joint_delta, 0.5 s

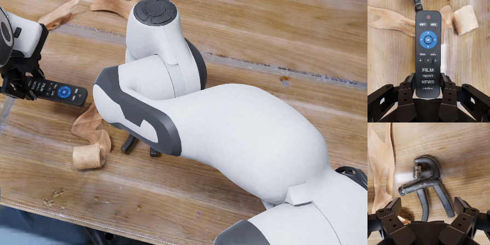R joints 23 43 15 -90 -4 132 1, 561 177 77, -6 11 -99, -17 -98 -10, 85. L joints 4 18 15 -120 -19 133 78, 541 407 126, 0 -17 -99, -100 0 0, 39. Camera 117 -14 1043, 41 10 -91, 23 -97 0

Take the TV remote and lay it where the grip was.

R450403504382660530702501 L500500500500500500500462
